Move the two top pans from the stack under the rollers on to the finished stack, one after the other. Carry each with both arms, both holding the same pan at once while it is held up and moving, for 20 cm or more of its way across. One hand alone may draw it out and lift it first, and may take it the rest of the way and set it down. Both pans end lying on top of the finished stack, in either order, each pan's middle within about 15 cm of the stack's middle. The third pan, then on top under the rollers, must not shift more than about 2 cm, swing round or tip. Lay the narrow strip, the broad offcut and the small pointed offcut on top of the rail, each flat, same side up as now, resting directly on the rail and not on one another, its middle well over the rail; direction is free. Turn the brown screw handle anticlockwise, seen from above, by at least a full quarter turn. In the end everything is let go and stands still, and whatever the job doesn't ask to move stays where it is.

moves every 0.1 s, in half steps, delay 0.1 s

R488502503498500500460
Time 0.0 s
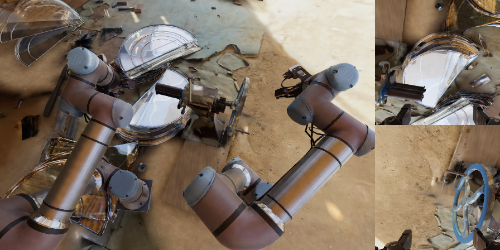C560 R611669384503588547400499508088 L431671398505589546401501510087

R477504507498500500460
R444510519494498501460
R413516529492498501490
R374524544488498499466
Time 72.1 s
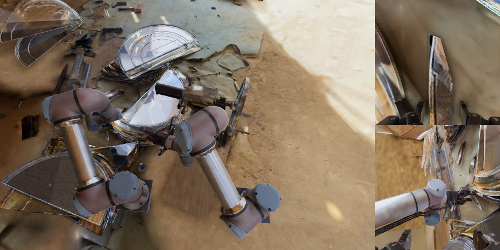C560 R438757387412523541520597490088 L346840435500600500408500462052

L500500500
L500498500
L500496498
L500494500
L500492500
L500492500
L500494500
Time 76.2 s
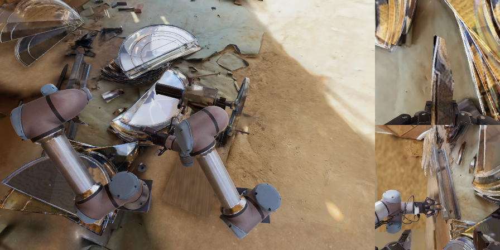C560 R438757387412523541520597490088 L307795430500600500462500408029

L339520471500426500490
L366530476500438500490
L409542483500458500490
L442552489500472500490
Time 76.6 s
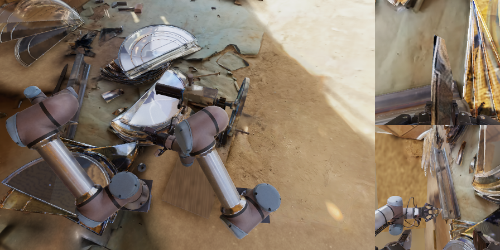C560 R438757387412523541520597490088 L288797427500600500491500400029

L467554494500484500490
L483552496500492500490
L492542499
L496532499
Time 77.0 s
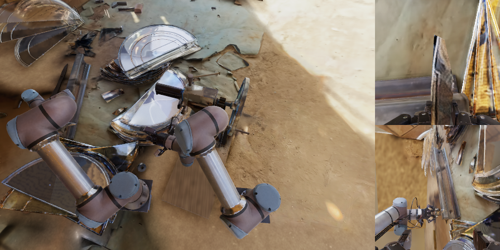C560 R438757387412523541520597490088 L285803426500600500497500400029

L498522500
L498514500
L498510500
L498506500
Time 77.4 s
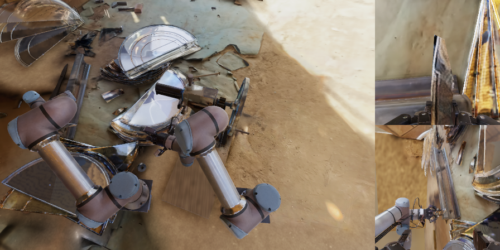C560 R438757387412523541520597490088 L285805426500600500497500400029

L498504500
hold
hold
hold
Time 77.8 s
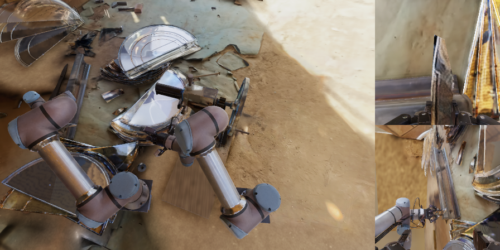C560 R438757387412523541520597490088 L284805426500600500498500400029

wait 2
L502500500500500500516
L502500500500500500516
L502500500500500500516
L502500500500500500516
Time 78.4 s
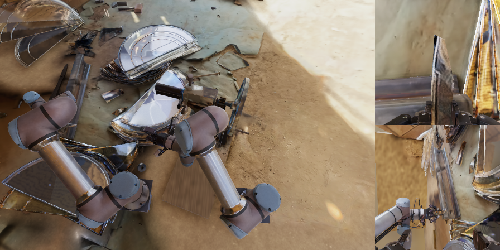C560 R438757387412523541520597490088 L284805426500600500498500400031

L502486500498500500514
L500472500
L507442505
L513414510500496500500
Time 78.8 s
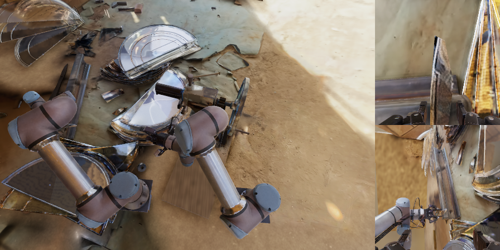C560 R438757387412523541520597490088 L285804426500600500498500400045

L553418534500486500514
L589430556500476500514
L631454581500466500514
L661474599500458500514
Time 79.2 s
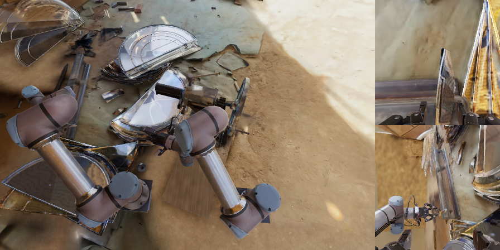C560 R438757387412523541520597490088 L291795430500600499504499400056

L679488611500454500500
L687498616500452500500
L692508620502452500500
L694516619502452500500
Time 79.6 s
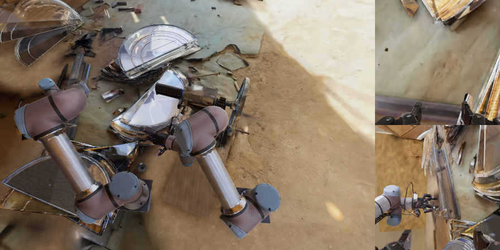C560 R438757387412523541520597490088 L313794443500600499523499403059

L692530620502454500500
L692540618500454500500
L689554616500456500500
L689568614500458498500
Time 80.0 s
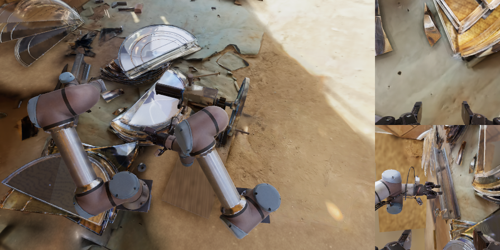C560 R438757387412523541520597490088 L335798458500600500542500409059

L683580609500460498500
L676586605500462498500
L644598587500470500500
L615610571500476500500
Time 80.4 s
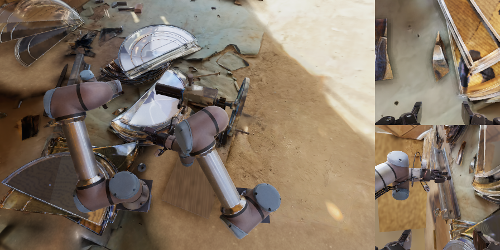C560 R438757387412523541520597490088 L357807471501600500556499417059

L576612545500484500500
L546610529500492500500
L524590515
L511572509
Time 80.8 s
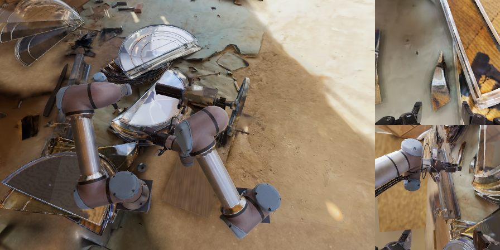C560 R438757387412523541520597490088 L366820476501600500561499421059

L505548505
L502528504
L502516502
L502508502
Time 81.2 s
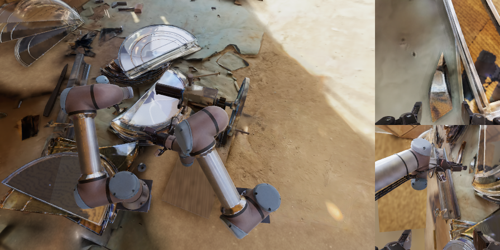C560 R438757387412523541520597490088 L366826476501600500561499421059

L500504502
hold
hold
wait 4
L502500500500500500460
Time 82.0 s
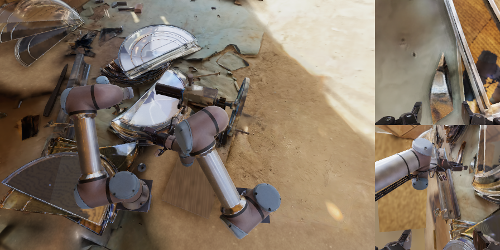C560 R438757387412523541520597490088 L366826476501600500561499421059

L502500498500500500460
L502504502500500500460
L504508503
L505520505500502502461
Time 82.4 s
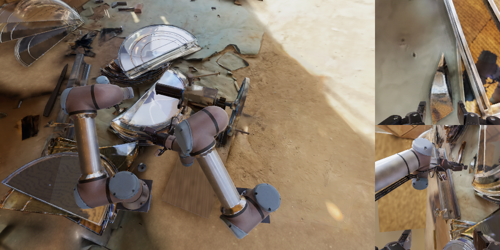C560 R438757387412523541520597490088 L366827476501600500561499421034

L507532509500502502474
L505540509500502502488
L503546508500502502489
L500542504
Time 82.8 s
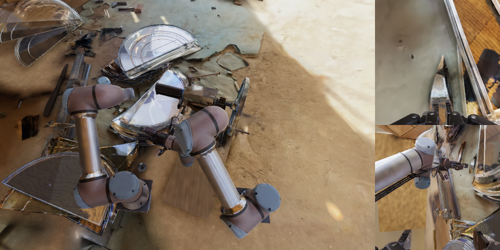C560 R438757387412523541520597490088 L367830477500600500561500421008

L500534502
L500524502
L500514502
L500508502
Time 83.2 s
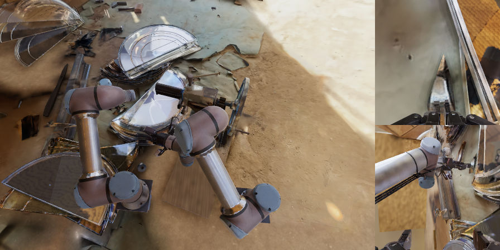C560 R438757387412523541520597490088 L367834477500600500560500420008

L498504502
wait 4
L500502500
L500504498
L500506498
L500506498
L500508498
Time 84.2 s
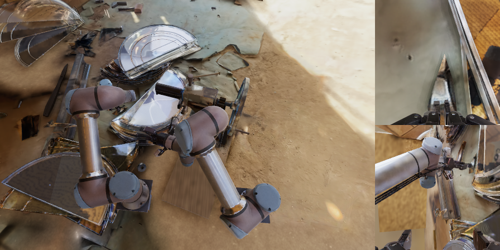C560 R438757387412523541520597490088 L367835478500600500560500420008

L500508500
L500508500
L500508500
L500508500
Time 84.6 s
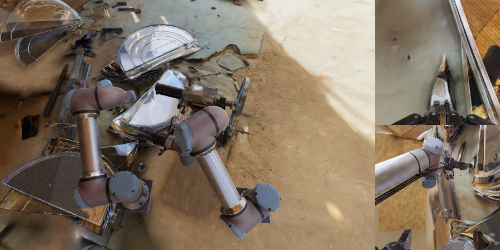C560 R438757387412523541520597490088 L367836478500600500560500420008

L500508500
L500508500
L500500500
hold
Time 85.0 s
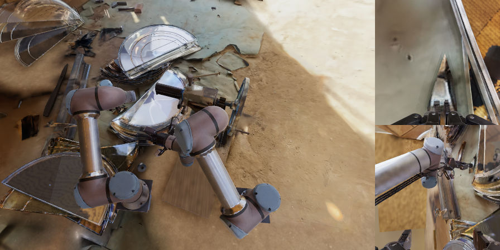C560 R438757387412523541520597490088 L367837478499600500560500420008

hold
L500496498
L501494496
L501492496
L501492496
L502492498
L502492500
L500492500
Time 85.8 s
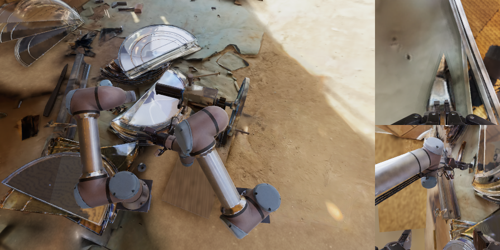C560 R438757387412523541520597490088 L367836478500600500560500420008

L500494500
L500496500
hold
L500502500
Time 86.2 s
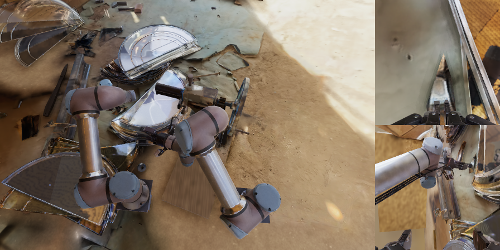C560 R438757387412523541520597490088 L367835478500600500560500420008

hold
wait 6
L497512504
L493512509
L491512511
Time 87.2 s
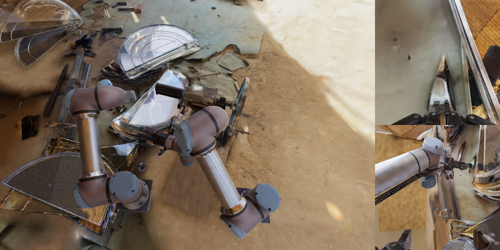C560 R438757387412523541520597490088 L367836478500600500560500420008

L489510511
L489508511
L489508509
L491508507
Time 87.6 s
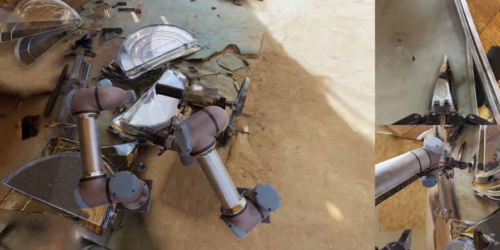C560 R438757387412523541520597490088 L366837480500600500561501420008

L491506505
L491506505
L489506507
L491504505
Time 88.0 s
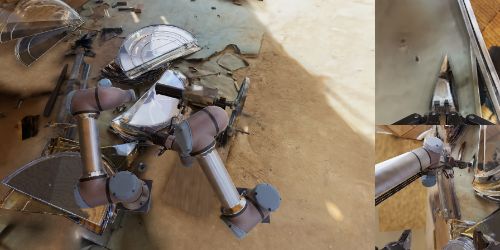C560 R438757387412523541520597490088 L366837481500600500561501420008

L491504505
L489504507
L489504507
L491504505
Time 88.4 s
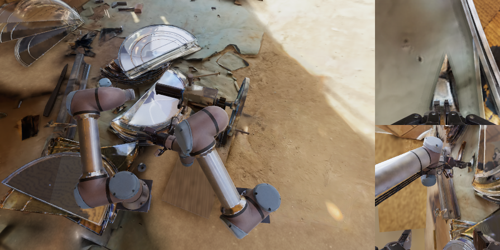C560 R438757387412523541520597490088 L365837482500600500561501420008

L489504505
L491504505
L492502503
L492502501
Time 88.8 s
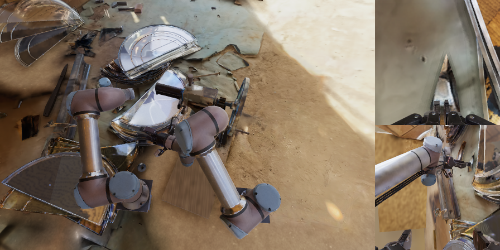C560 R438757387412523541520597490088 L364837483500600500560500420008

L492500501
L492500503
L494502501
L496502499
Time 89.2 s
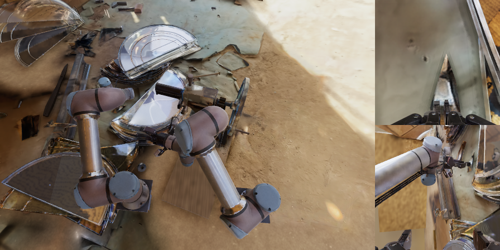C560 R438757387412523541520597490088 L364836484500600500560500420008

hold
hold
L500500500
hold
L500498500
L500496498
L500496498
L500496498
L500498498
L500498498
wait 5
L500488498
L500480498
L497462492500500500540
L494444487500500500540
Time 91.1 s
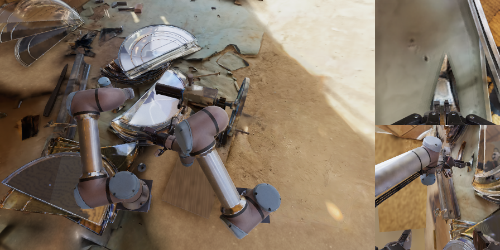C560 R438757387412523541520597490088 L364836483500600500560500420008

L492442483500500500540
L489448479500500500540
L492462485500502500540
L495474489500502500529
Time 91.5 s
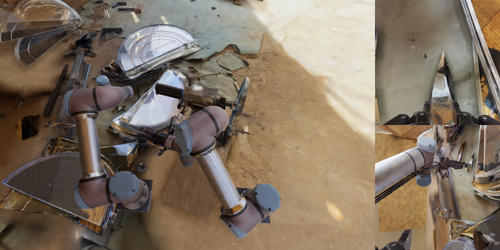C560 R438757387412523541520597490088 L363830482500600500561500420047

L497484494500502500516
L498490496500500500514
L500492498500500500506
L500494498
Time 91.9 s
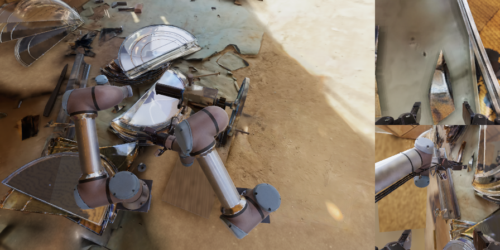C560 R438757387412523541520597490088 L362829481500600500560500420062

L500494500
L500496500
hold
hold
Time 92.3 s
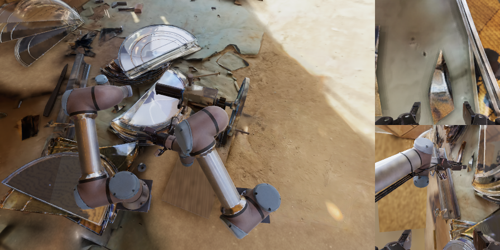C560 R438757387412523541520597490088 L362828481500600500560500420063

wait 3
L500508502500498500500
L500516504500496500500
L501530506500494500500
L501544506500494498500
L500550504
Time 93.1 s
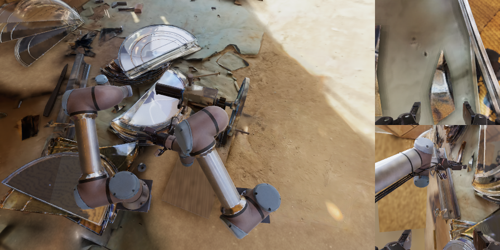C560 R438757387412523541520597490088 L362829481500600500562500421063

L500554502
L500550500
L500546500
L500536500
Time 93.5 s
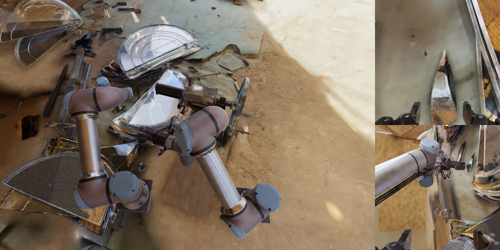C560 R438757387412523541520597490088 L362835482501600500562499422063

L500528500
L500520500
L500514500
L500510500
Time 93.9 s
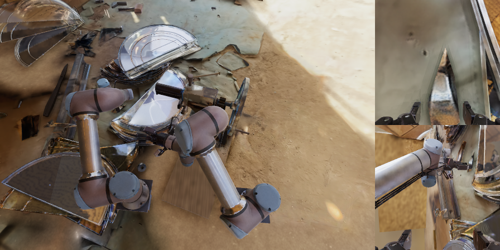C560 R438757387412523541520597490088 L362838482501600500563499422063

L500506500
L500504500
hold
hold
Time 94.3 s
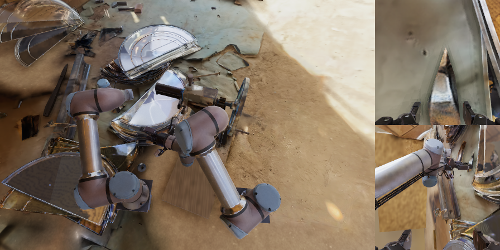C560 R438757387412523541520597490088 L362839482501600500563499422063

hold
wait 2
L500500500500500500460
L500500500500500500460
L500500500500500500460
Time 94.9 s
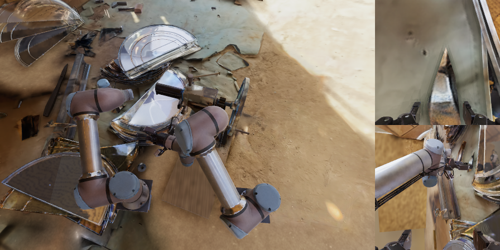C560 R438757387412523541520597490088 L362839482501600500563499422063

hold
L500500500500500500460
L500500500500500500460
L500500500500500500460
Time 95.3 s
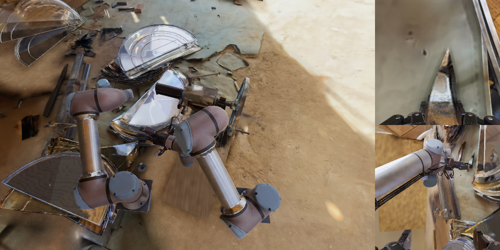C560 R438757387412523541520597490088 L362839482501600500563499422043

L500500500500500500460
L498484498
L494468497
L483424494
L471382491
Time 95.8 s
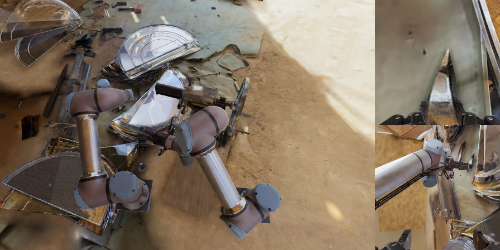C560 R438757387412523541520597490088 L362837481501600500563499422043

L445352482500508500490
L424334475500516500490
L399328464500526500490
L380326456500532500490
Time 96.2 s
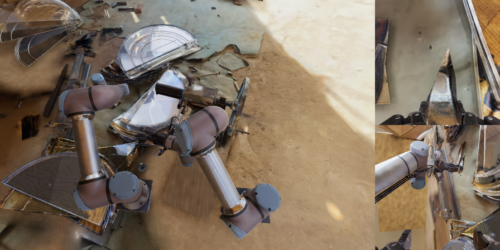C560 R438757387412523541520597490088 L355819479501600500560499420043

L361342449500536500490
L348358444500538500490
L331386440502538502490
L317412438502538502490
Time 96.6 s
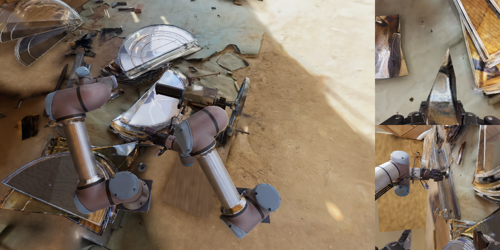C560 R438757387412523541520597490088 L338802473501600499547499412043

L304442431502536502490
L294466429500536500490
L287482425500536500490
L285498422498536500490
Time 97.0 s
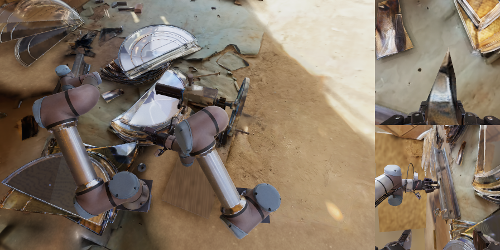C560 R438757387412523541520597490088 L315795465500600500533500406043

L287504423500534500490
L289506423500534500490
L314516432500530500490
L339524439500526500490
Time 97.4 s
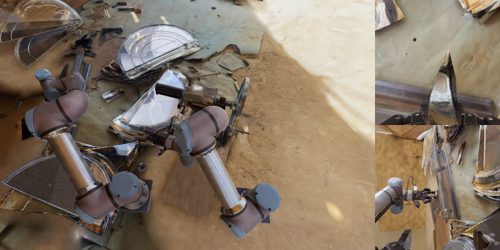C560 R438757387412523541520597490088 L289795457501600500520500402043

L386538456500518500490
L424548469500512500490
L455552481500508500490
L476552489
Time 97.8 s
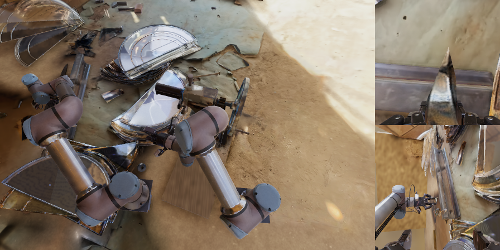C560 R438757387412523541520597490088 L276799452501600500513500401043

L489544495
L494534499
L498522500
L498514500
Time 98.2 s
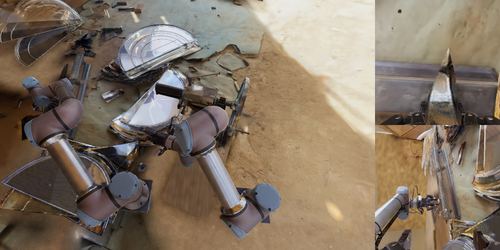C560 R438757387412523541520597490088 L275804451501600500511500401043

L498508500
L498504500
hold
hold
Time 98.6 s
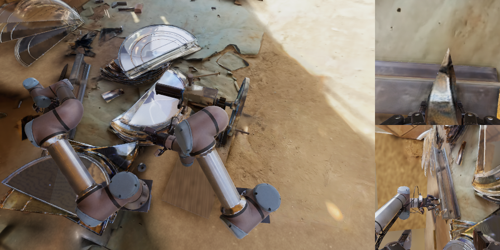C560 R438757387412523541520597490088 L274805451501600500511500401043

hold
L500502498500500500516
L500500500500500500516
L500500500500500500516
L502500500500500500516
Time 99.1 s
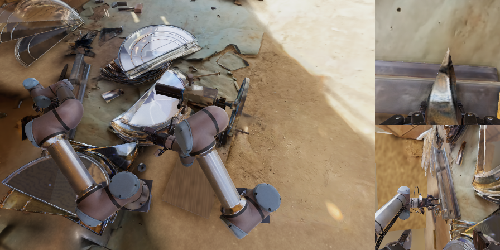C560 R438757387412523541520597490088 L274805451501600500511500401044

L502488500500500500515
L502478500
L504448503
L507418507
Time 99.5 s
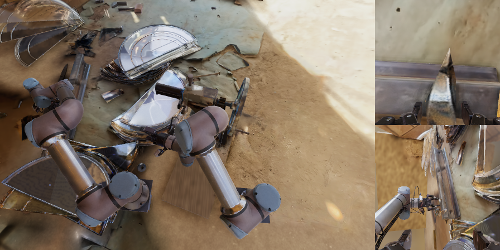C560 R438757387412523541520597490088 L275805451501600500511500401059

L536416534500496500528
L568424558502492502528
L604446590504488501528
L631466613506484501528
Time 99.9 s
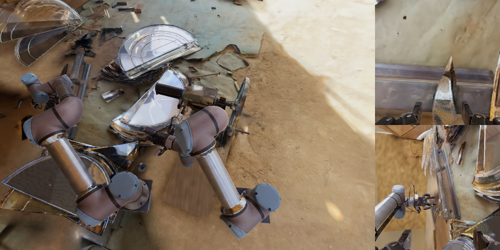C560 R438757387412523541520597490088 L279796455501600500513500401070

L647480629506482501517
L658490638506480501500
L662494641506480501500
L667498643508480501500
